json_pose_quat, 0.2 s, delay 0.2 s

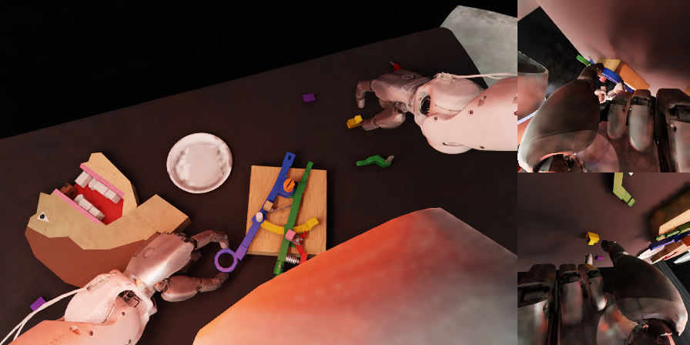R 501 -300 54, 12 23 -97, -93 37 -3, 30, tips -53 -74 197, -51 -114 198, -28 -77 96, -8 -81 89, 9 -88 81. L 325 79 48, -21 -70 -68, 93 -35 8, 38, tips -56 69 196, -54 119 197, -29 79 95, -10 81 92, 9 87 82. Camera 186 62 801, 34 -14 -93, -37 -93 0
{"right": {"position": [0.501, -0.300, 0.054], "rotation": [0.114, -0.559, 0.819, 0.059], "gripper": 0.030, "thumb": [-0.053, -0.074, 0.197], "index": [-0.051, -0.114, 0.198], "middle": [-0.028, -0.077, 0.096], "ring": [-0.008, -0.081, 0.089], "little": [0.009, -0.088, 0.081]}, "left": {"position": [0.325, 0.079, 0.048], "rotation": [0.258, 0.763, 0.507, -0.306], "gripper": 0.038, "thumb": [-0.056, 0.069, 0.196], "index": [-0.054, 0.119, 0.197], "middle": [-0.029, 0.079, 0.095], "ring": [-0.010, 0.081, 0.092], "little": [0.009, 0.087, 0.082]}}

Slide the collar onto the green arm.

{"right": {"position": [0.505, -0.299, 0.038], "rotation": [0.113, -0.567, 0.814, 0.060], "gripper": 0.029}, "left": {"rotation": [0.258, 0.763, 0.508, -0.305], "gripper": 0.000}}
